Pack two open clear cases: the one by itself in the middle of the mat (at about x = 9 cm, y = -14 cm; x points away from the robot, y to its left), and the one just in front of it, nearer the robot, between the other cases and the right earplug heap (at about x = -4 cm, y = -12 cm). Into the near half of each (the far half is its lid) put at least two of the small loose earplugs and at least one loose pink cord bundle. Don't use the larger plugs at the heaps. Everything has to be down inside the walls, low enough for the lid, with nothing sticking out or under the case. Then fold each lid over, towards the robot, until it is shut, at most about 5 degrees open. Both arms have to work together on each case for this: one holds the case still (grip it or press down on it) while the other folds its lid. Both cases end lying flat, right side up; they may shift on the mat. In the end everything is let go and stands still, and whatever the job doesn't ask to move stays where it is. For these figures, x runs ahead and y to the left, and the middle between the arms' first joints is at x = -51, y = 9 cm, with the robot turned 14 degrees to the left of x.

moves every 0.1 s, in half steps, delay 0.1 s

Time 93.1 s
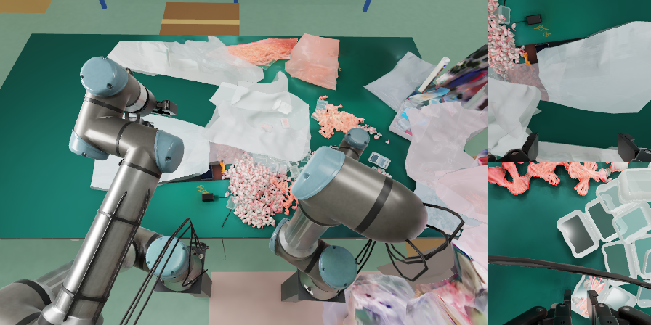C560 R594764378500600500477500597021 L437666387502589545400500505087

R502432502500500500540
R502446502500500500540
R502460502500500500540
R502476502500500500528
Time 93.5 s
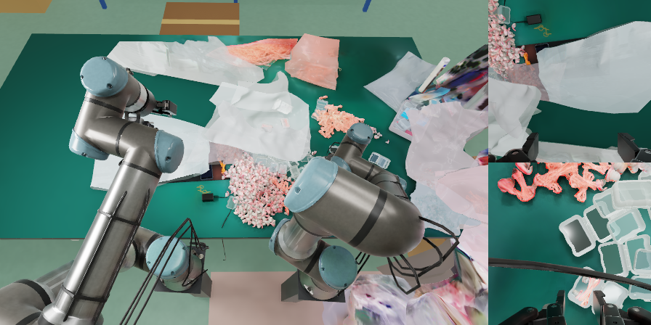C560 R594758378500600500477500597043 L437666387502589545400500505087

R502486502500500500512
R502492502
R502496502
hold
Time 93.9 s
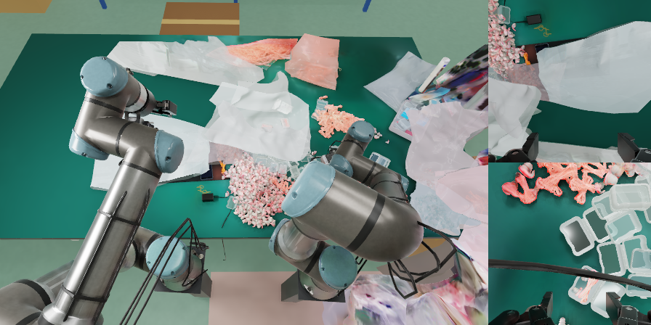C560 R594755378500600500477500597063 L437666387502589545400500505087

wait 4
R500502500502498500500
R500506502504492500500
R500512504508482497500
R500518504512472497500
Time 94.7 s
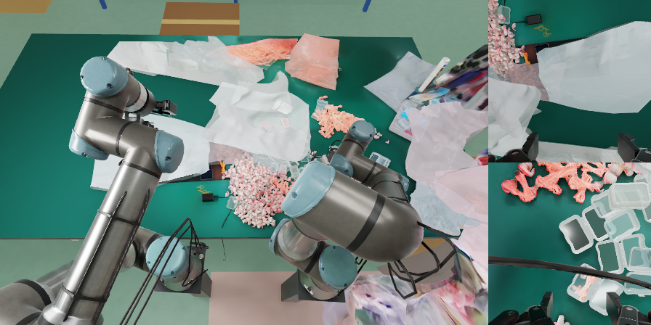C560 R595755378500600501476499597063 L437666387502589545400500505087

R501524506515460494500
R501528506519450492500
R499530506523440490500
R499530506525432485500
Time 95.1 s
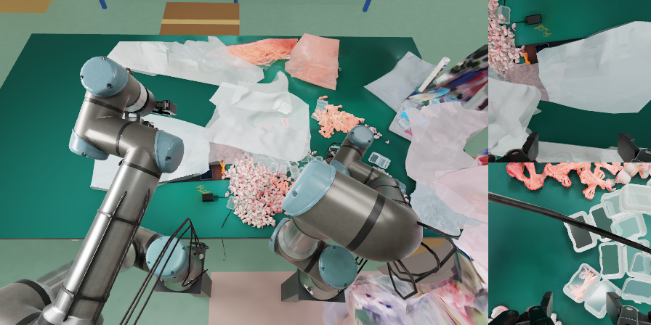C560 R595758379502600507461494592063 L437666387502589545400500505087

R496528504526426481500
R494524503526424477500
R492520501528422475500
R492516497525424471500
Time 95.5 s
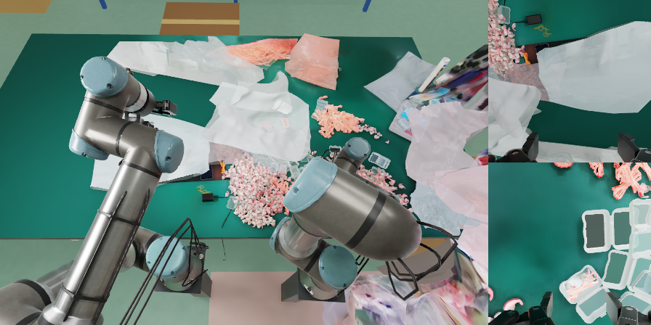C560 R595761380505598519435489576063 L437666387502589545400500505087

R489510495525426469500
R489506493521430470500
R487502491519436470500
R487498491515446472500
